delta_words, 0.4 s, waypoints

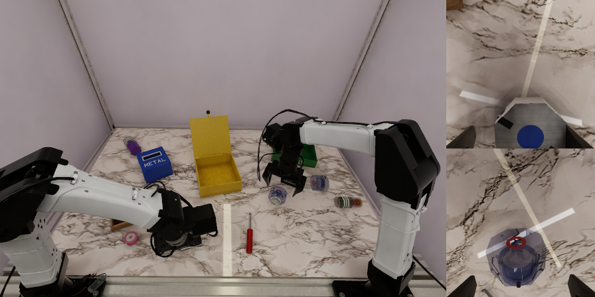R 214 568 462, 1 100 -3, 88 -3 -48, 85. L -119 624 304, -8 95 32, 97 -1 26, 78. Camera 643, 1 65 76, 100 -2 0

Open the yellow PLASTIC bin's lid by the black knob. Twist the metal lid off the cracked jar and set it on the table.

R right 12 up 46 away 11 tipaway 3 ccw 16 tipleft 2 open 9 L left 1 up 9 near 2 ccw 1 close 1
